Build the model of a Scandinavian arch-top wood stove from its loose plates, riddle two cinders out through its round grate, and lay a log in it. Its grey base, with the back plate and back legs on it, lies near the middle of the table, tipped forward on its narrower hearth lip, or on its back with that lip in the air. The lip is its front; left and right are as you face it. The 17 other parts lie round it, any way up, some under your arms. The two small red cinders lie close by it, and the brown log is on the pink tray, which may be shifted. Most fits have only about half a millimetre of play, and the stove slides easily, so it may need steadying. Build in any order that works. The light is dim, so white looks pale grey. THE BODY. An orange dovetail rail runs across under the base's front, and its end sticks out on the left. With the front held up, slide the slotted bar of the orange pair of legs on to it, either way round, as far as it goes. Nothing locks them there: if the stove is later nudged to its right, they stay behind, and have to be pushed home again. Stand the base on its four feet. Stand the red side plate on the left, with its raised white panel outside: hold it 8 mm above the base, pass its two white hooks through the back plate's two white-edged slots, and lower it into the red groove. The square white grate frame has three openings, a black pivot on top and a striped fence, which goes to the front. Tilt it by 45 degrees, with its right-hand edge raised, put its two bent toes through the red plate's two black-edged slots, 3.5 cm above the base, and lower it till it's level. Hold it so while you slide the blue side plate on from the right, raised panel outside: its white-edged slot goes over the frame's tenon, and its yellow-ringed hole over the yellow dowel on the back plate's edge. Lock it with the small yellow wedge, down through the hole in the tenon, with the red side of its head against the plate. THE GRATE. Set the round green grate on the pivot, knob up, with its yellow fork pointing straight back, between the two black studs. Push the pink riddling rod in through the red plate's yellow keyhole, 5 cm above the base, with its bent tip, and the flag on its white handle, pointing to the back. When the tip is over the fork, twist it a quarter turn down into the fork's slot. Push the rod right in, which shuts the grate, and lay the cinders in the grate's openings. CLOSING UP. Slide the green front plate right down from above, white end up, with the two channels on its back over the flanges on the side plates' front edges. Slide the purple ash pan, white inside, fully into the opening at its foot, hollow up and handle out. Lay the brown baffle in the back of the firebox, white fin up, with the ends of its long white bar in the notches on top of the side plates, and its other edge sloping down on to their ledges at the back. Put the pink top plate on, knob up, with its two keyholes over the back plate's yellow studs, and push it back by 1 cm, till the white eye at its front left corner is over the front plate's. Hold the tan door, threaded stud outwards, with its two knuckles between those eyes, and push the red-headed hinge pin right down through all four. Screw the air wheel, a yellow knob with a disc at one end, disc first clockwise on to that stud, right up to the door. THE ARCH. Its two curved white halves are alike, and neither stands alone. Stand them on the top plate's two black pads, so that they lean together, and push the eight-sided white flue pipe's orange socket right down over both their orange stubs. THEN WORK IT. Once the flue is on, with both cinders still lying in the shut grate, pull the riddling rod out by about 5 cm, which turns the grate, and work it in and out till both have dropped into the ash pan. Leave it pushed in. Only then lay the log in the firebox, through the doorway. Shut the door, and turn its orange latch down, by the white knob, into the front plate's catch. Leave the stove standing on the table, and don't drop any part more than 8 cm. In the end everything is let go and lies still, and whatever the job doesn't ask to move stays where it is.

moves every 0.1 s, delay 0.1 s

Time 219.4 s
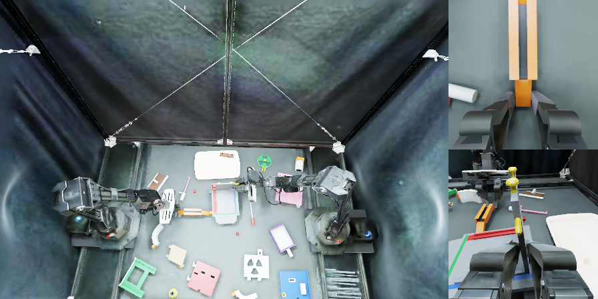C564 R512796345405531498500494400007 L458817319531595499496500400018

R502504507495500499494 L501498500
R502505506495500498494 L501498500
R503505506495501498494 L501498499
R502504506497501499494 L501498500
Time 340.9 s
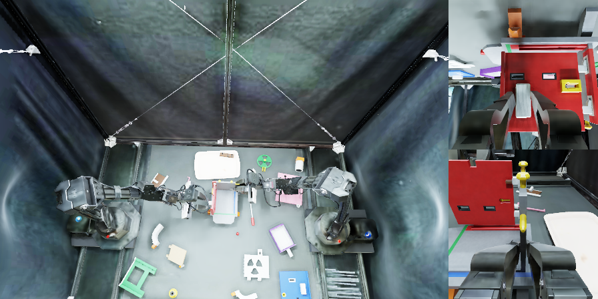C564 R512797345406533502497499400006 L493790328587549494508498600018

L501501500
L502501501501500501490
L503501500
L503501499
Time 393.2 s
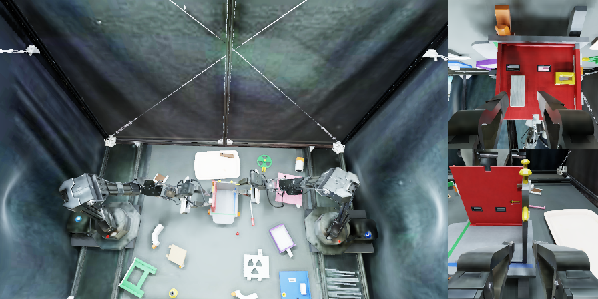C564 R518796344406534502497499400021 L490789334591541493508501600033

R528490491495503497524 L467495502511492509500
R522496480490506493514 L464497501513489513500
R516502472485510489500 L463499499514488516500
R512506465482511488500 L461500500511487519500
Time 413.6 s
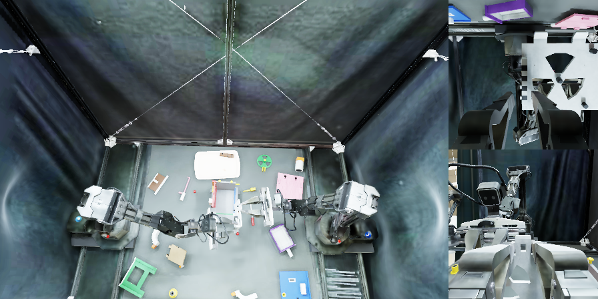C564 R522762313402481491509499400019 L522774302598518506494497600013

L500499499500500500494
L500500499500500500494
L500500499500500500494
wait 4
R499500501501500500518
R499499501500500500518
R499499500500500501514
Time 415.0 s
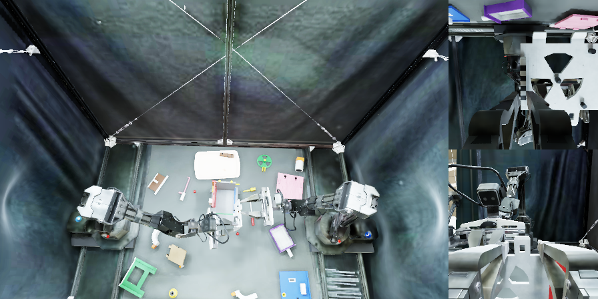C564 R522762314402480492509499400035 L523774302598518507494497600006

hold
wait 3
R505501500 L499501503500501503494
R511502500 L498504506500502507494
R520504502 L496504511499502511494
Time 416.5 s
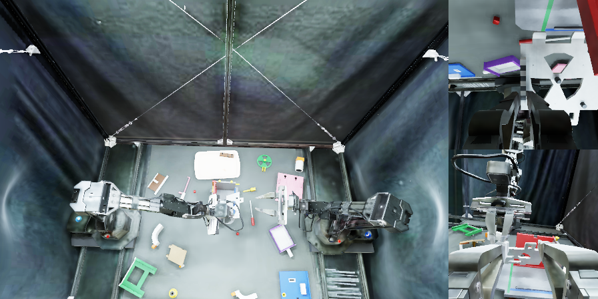C564 R538765319400499506494514401035 L518783314578562498505496600006

R528513514505515479500 L494504516498501516494
R529514515501515478500 L495506513499501513494
R529515515497515478500 L496505511499501511494
R526512514494513478500 L497504510499500508494
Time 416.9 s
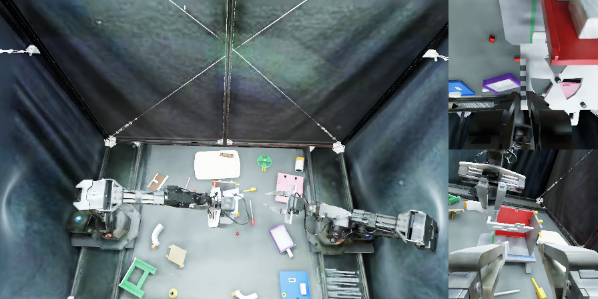C564 R548770325407527527479524405035 L515785319564576495509499600006

R523508514492512478500 L498502509499499506494
R521506512491511478500 L499501505499499504494
R519505511490511479500 L500499503
R517505509488510479500 L501498502
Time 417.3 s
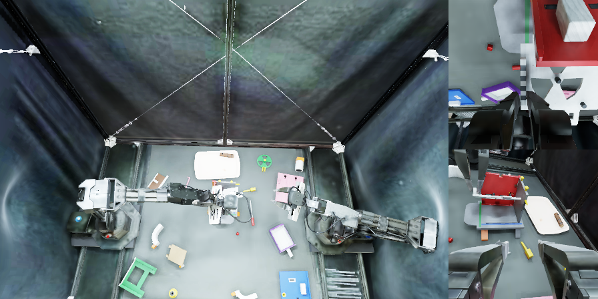C564 R556774330423553535472521406035 L515785320560580494510500599006

R516504509488510479500 L501498503
R515504509487510479500 L500500503
R515504509487511479500 L501500503
R514504509486511479500 L500500503
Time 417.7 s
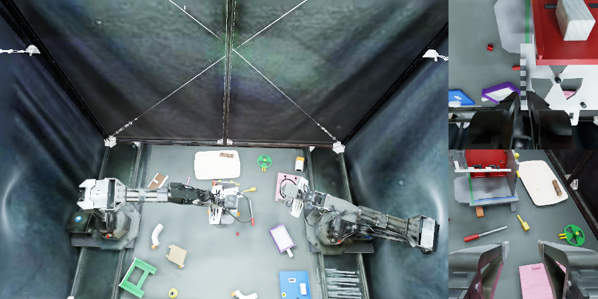C564 R561776333443575533467516407035 L515785320560580494510500599006

R513503508486510480500 L500499502
R513503508485510480500 L501499502
R513502508485509480500 L501499503
R512502507485509481500 L500499503
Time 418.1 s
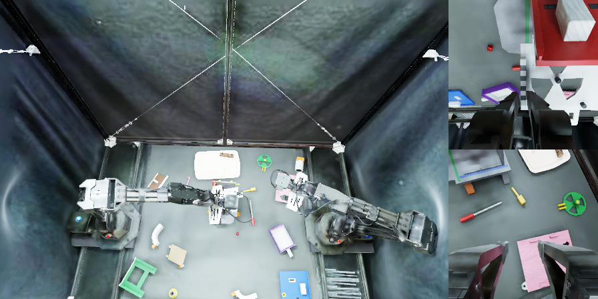C564 R566778335467592523459509409035 L515785320560580494510500599006

R511501507484509482500 L500499503
R510501506486508484500 L500499503
R509500505487507487500 L500499503
R506500504490505490500 L500499503
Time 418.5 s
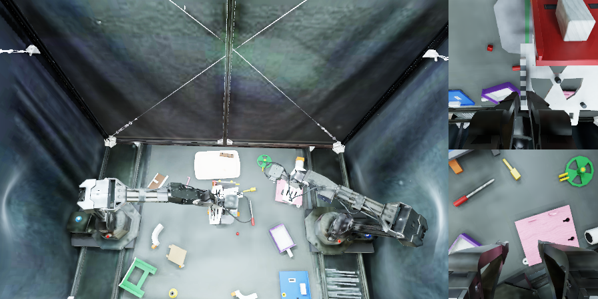C564 R570779337488599509452502412035 L515785320560580494510500599006

R505500503491505492500 L500498502
R503499503494504494500 L501498501
R503499502495503495500 L500499501
R501498502497502497500 L501498501
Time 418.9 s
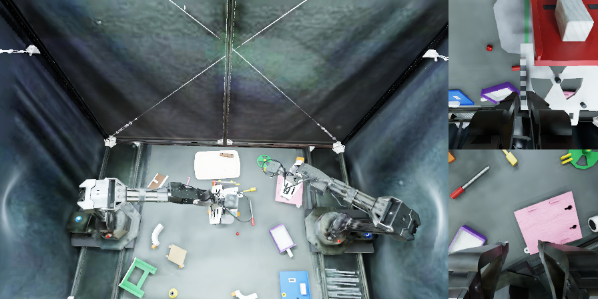C564 R571780338496600501449499414035 L515785320560580494510500600006

R500498502 L501498501
R500498502
R500498501
hold
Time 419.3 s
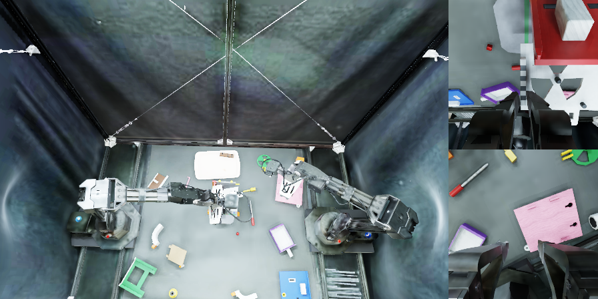C564 R572780338498600500448499414035 L515785320560580494510500600006

hold
R499498501
hold
R500498502
hold
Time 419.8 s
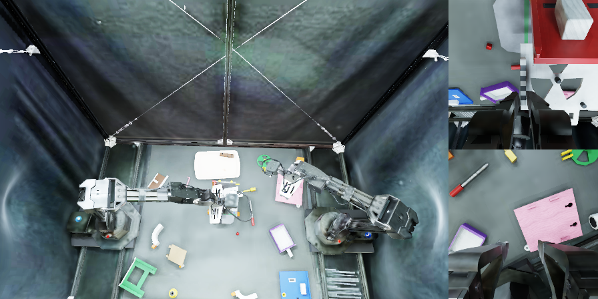C564 R572779338498600499448499414035 L515785321560580494509501600006

hold
hold
hold
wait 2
R496501500503499502500
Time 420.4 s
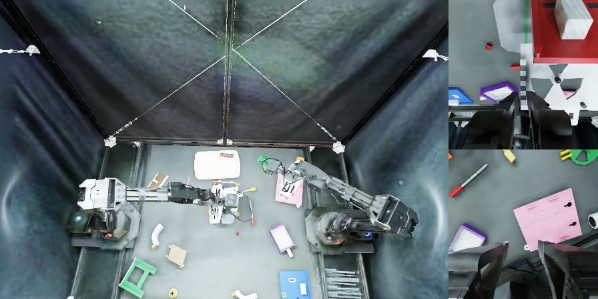C564 R572779338498600499448499415035 L515785321560580494509501600006

R494503500506497504500
R489504501510494507500
R487505500513492509500
R483507500516491512500
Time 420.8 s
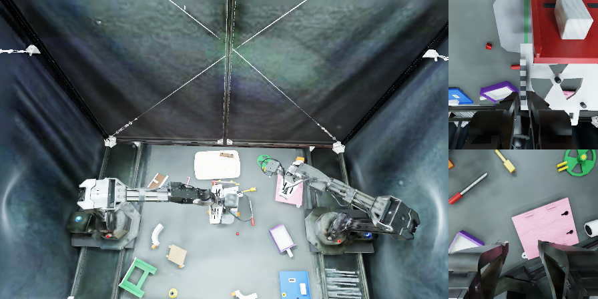C564 R569780340492599507450502413035 L515785321560580494509501600006

R480508501518490514500
R477509500517489515500
R475509500517488516500
R473510501516487517500
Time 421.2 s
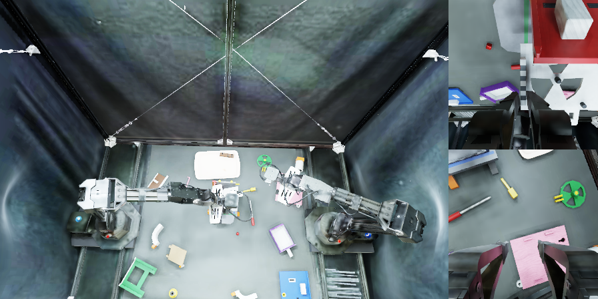C564 R562782341474593525459513410035 L515785321560580494509501600006

R471511501516487517500
R468512501514487518500
R466513499512486519500
R463515499509485520500
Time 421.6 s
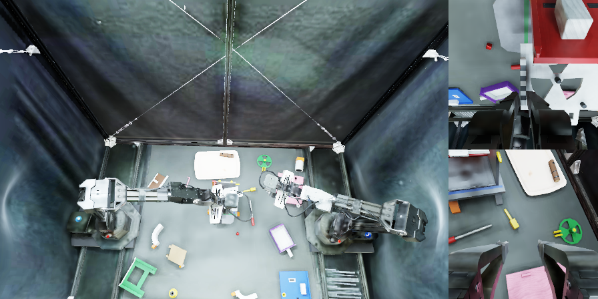C564 R550785343448577537468523408035 L515785321560580494509501600006

R461517499506485520500
R462518501501486521490
R462518501498486521490
R464517499494485521494
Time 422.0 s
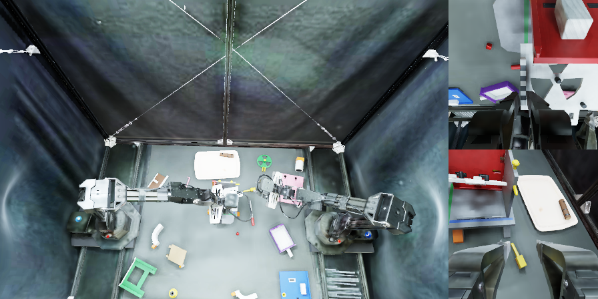C564 R535790344424558530478520405027 L515785321560580494509501600006

R466516497491486520500
R472510498490489518500
R476506498491490515500
R482503498493492512500
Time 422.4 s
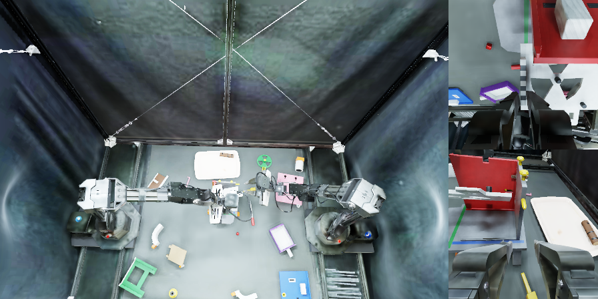C564 R526794344412544515487508401026 L515785321560580494509501600006

R486502498494494510500
R490501497495495508500
R493500498496496506500
R496500498497498504500
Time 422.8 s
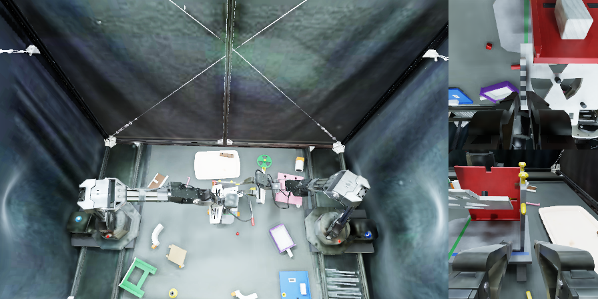C564 R521795345406535505494500400026 L515785321560580494509501600006

R499499497
R500498497
R500498497
R501498498
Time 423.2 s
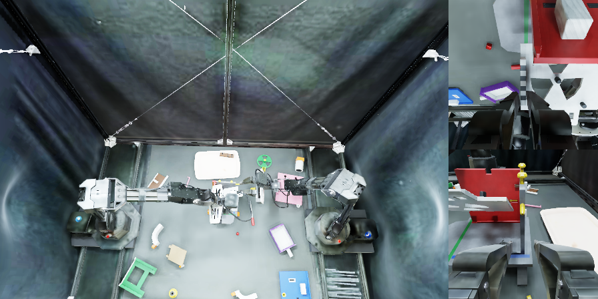C564 R520795345406533504495499400026 L515785321560580494509501600006

R501498498
R500498497
R501498498
R501498498
R501498498
R501497498
R501498498
R501498498
R501498498
R501497498
R501497498
R501498497
R493501497
R487503496500499500500
R485504495
R486503493
R488503495
